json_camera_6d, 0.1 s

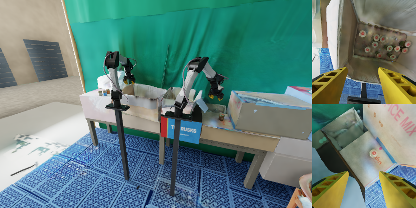R 574 -55 1129, 41 70 58, 57 30 -76, 64. L -288 -227 1312, 5 79 61, 98 7 -17, 64. Camera 767, 0 -92 -38
{"right": {"position": [0.574, -0.055, 1.129], "rotation": [0.712, -0.646, 0.276, 0.571, 0.302, -0.764], "gripper": 0.064}, "left": {"position": [-0.288, -0.227, 1.312], "rotation": [0.179, -0.612, 0.770, 0.983, 0.072, -0.172], "gripper": 0.064}}

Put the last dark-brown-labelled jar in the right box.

{"right": {"position": [0.600, -0.015, 1.145], "rotation": [0.722, -0.645, 0.252, 0.555, 0.321, -0.767], "gripper": 0.064}, "left": {"position": [-0.288, -0.227, 1.312], "rotation": [0.179, -0.611, 0.771, 0.983, 0.072, -0.172], "gripper": 0.064}}
